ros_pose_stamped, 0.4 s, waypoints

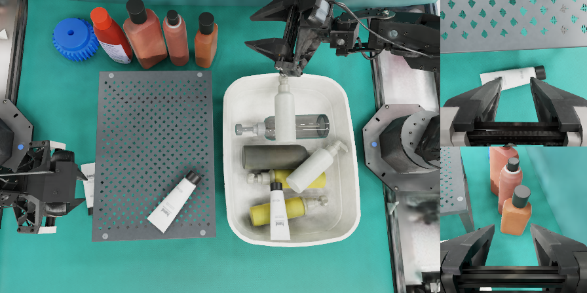R 185 -100 190, 28 84 -47, 96 -24 14, 45. L -100 233 98, -2 -40 -92, -100 1 2, 33. Camera -127 -8 691, 18 -5 -98, 0 -100 5
right_pose: {position: {x: 0.1849, y: -0.0995, z: 0.1901}, orientation: {x: -0.655, y: -0.554, z: -0.439, w: 0.266}}
right_gripper: {position: 0.0449}
left_pose: {position: {x: -0.0996, y: 0.2334, z: 0.0977}, orientation: {x: 0.689, y: -0.695, z: 0.135, w: 0.152}}
left_gripper: {position: 0.0330}

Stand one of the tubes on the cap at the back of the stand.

right_pose: {position: {x: 0.1590, y: -0.1321, z: 0.2138}, orientation: {x: -0.691, y: -0.516, z: -0.455, w: 0.224}}
right_gripper: {position: 0.0454}
left_pose: {position: {x: -0.1138, y: 0.2202, z: 0.0538}, orientation: {x: 0.672, y: -0.714, z: 0.136, w: 0.146}}
left_gripper: {position: 0.0322}
